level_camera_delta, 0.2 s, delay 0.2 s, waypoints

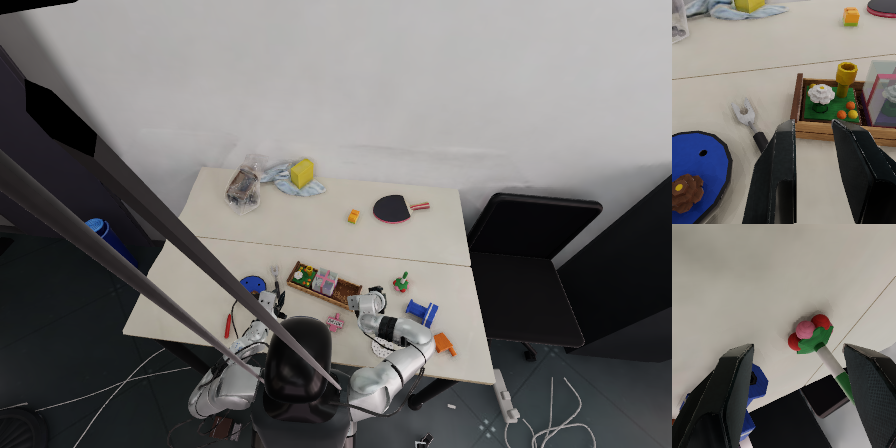R 181 945 436, 38 78 50, -15 -48 86, 49. L -153 906 431, 26 26 93, 96 0 -27, 22. Camera 1012, 2 79 62, 100 -3 0

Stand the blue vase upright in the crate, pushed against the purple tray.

R588506455530553509499 L500500500500500500499
